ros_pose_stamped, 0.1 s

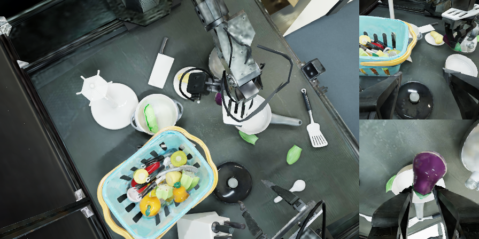R -47 -22 96, -12 7 -99, -65 -76 2, 26. L 54 175 173, 16 -93 -34, -97 -21 12, 59. Camera 162 39 759, -9 -15 -99, -86 50 0
right_pose: {position: {x: -0.0470, y: -0.0220, z: 0.0957}, orientation: {x: -0.936, y: 0.344, z: 0.070, w: 0.014}}
right_gripper: {position: 0.0263}
left_pose: {position: {x: 0.0538, y: 0.1750, z: 0.1730}, orientation: {x: 0.659, y: -0.487, z: 0.413, w: 0.398}}
left_gripper: {position: 0.0592}

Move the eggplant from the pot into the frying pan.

right_pose: {position: {x: -0.0786, y: -0.0023, z: 0.0862}, orientation: {x: -0.958, y: 0.276, z: 0.075, w: -0.002}}
right_gripper: {position: 0.0000}
left_pose: {position: {x: 0.0538, y: 0.1751, z: 0.1727}, orientation: {x: 0.658, y: -0.488, z: 0.414, w: 0.398}}
